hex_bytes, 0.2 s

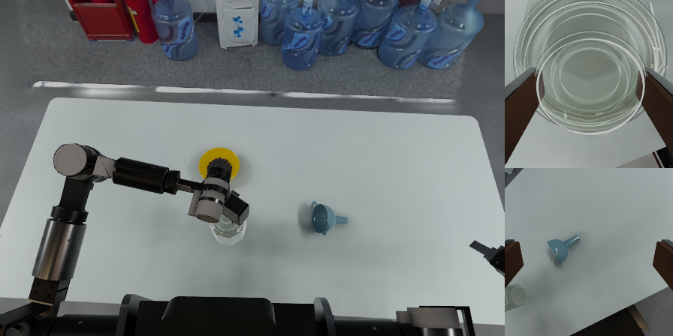R 487 689 135, -3 81 58, 76 40 -51, 74. L -74 1001 326, 0 100 0, 82 0 -58, 52. Camera 1162, 1 90 44, 100 -1 0

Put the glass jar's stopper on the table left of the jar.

86673E87370C7DB7260007FD7FA6DC800800800D8B
